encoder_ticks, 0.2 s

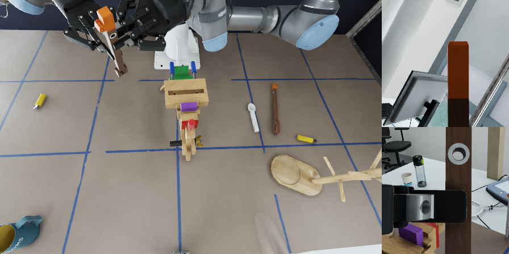R joints 33 -79 129 -47 80 36, 463 -151 411, 66 58 -47, 63 -78 -8, 18. L joints -26 -138 -95 -159 -71 -48, 495 -121 467, 62 -78 -9, -66 -58 48, 15. Camera 807 5 703, -41 7 -91, 6 100 5
2421,1154,3520,1512,2955,2457,18,1755,473,966,237,1237,1500,15

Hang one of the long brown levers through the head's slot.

2421,1154,3520,1512,2955,2457,0,1754,473,964,238,1237,1501,0
